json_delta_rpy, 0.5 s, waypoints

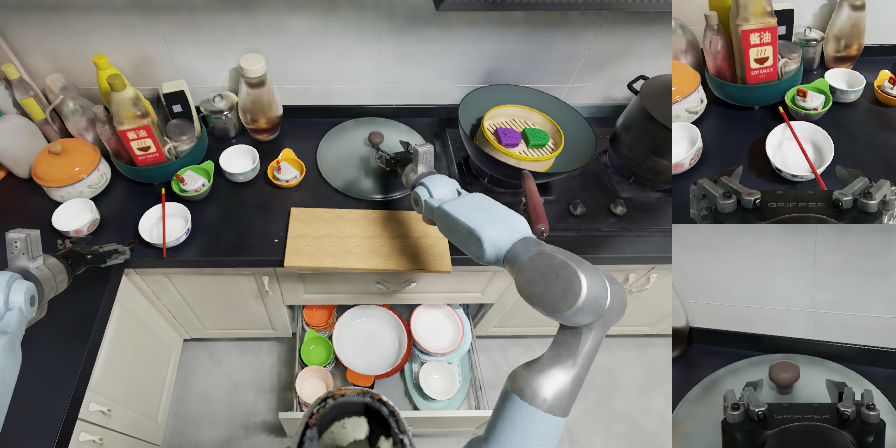R 816 -126 118, 91 25 -35, 26 -97 0, 70. L 477 492 167, 79 -7 -61, -9 -100 0, 99. Camera 2 18 891, 58 0 -82, 0 -100 0

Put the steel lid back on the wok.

{"right": {"position": {"x": -1.1, "y": 7.5, "z": -21.5}, "rotation": {"roll": -0.2, "pitch": 0.8, "yaw": 0.0}, "grip": 0.68}, "left": {"position": {"x": 0.1, "y": 0.0, "z": -0.2}, "rotation": {"roll": 0.1, "pitch": 0.0, "yaw": 0.0}, "grip": 0.97}}
